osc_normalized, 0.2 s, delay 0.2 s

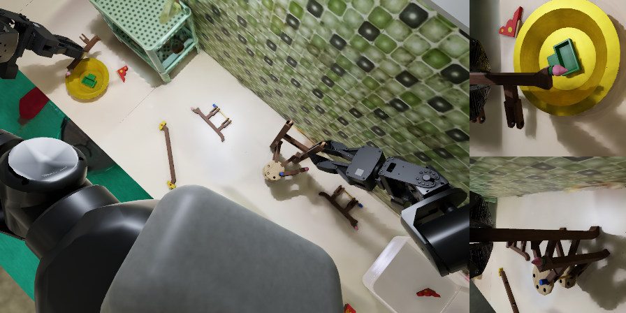R 380 -40 219, -10 70 -71, -99 -14 0, 16. L 172 724 100, 42 3 -91, 2 100 4, 13. Camera 160 37 851, 11 10 -99, 67 -74 0

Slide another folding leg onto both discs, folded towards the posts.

[0.000, 0.000, 0.000, 0.000, 0.000, 0.000, 1.00, -0.013, -0.358, 0.031, -0.263, 0.051, 0.215, 1.00]
